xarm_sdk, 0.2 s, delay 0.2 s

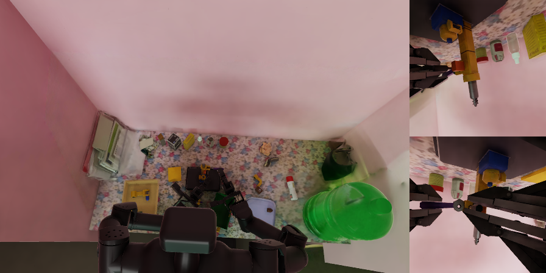R 422 -115 111, 89 45 -4, -1 10 99, 13. L 370 -49 107, 81 -58 -12, -1 -21 98, 11. Camera 65 -43 1399, 40 2 -92, 6 -100 1
right.set_servo_cartesian([422.4, -115.5, 110.9, 92.1, 5.5, 116.9])
right.set_gripper_position(100)
left.set_servo_cartesian([369.9, -49.2, 107.4, 97.1, -10.1, 53.1])
left.set_gripper_position(88)

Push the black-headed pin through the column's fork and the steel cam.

right.set_servo_cartesian([422.5, -102.9, 111.2, 92.0, 5.5, 116.9])
right.set_gripper_position(0)
left.set_servo_cartesian([369.7, -49.1, 107.3, 97.1, -10.0, 53.1])
left.set_gripper_position(0)
